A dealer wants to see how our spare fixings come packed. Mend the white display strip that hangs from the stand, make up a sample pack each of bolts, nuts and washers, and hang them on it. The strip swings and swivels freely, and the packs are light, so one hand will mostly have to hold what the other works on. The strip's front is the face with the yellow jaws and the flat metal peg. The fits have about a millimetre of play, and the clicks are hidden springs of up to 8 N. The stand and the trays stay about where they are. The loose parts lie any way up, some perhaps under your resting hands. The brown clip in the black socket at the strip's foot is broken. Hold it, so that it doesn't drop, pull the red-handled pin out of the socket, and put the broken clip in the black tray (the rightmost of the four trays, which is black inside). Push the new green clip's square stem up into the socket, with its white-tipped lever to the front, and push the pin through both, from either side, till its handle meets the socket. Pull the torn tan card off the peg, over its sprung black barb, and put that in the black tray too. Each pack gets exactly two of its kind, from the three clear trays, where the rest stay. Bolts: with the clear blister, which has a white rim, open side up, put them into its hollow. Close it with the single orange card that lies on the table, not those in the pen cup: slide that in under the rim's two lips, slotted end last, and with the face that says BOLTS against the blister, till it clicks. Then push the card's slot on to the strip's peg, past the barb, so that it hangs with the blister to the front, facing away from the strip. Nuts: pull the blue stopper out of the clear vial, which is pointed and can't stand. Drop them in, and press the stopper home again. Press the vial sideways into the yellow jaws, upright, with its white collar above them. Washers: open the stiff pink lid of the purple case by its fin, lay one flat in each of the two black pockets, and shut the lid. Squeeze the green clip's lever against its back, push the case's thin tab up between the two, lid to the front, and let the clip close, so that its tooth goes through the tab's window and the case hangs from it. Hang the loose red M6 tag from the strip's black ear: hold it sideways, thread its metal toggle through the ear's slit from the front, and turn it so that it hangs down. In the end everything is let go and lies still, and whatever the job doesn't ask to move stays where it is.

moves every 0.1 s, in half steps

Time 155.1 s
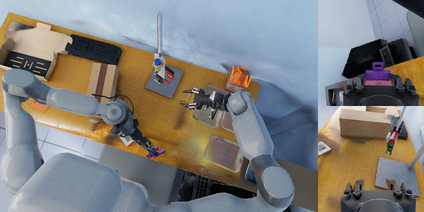C573 R526786349429563530524481595056e588698243 L497792280556566449443574534058e369717330

R484470571515528556500 L498454482447456487490
R473470543514528559500 L506456492450456483490e422544444
R465470527516528558500 L508462506452454483490e429546440
R460478501513524550500 L513464514451454481490
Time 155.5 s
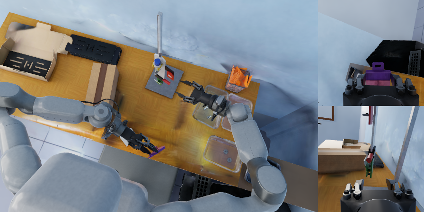C573 R520778359418526551549485586056e587708243 L498783281579539452449585486058e354724320

R461482486511520543500 L516466522454454482490
R458484489507514533500 L517476537456452481490
R459488497504510524500e495544485 L518480545456452481490e470546451
R465492510502506512500e495538491 L520492557456450483490e482552453
